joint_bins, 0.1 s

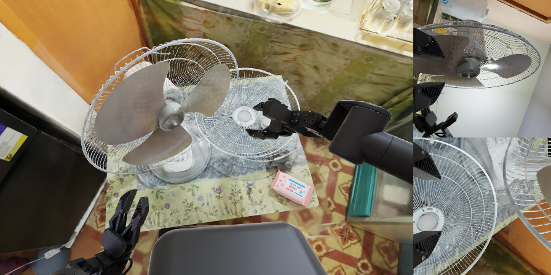R joints -68 -66 85 -118 -45 32 15, 483 -131 189, 39 54 -75, 91 -31 25, 74. L joints 55 21 -9 -107 43 -60 -42, 203 203 282, 83 -39 40, -51 -82 26, 36. Camera 143 21 898, 35 1 -94, 2 -100 0

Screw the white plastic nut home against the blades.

126 130 129 133 130 129 136 173 129 127 127 123 127 129 131 83
